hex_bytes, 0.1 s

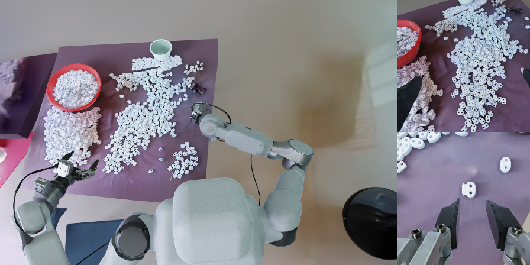R -22 1293 490, -19 87 46, 93 0 38, 31. L -448 1048 228, 25 59 77, 95 1 -32, 100. Camera 1345, -1 96 29, 100 1 0

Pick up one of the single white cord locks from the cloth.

8187FE851800800800B34800800800800800800000
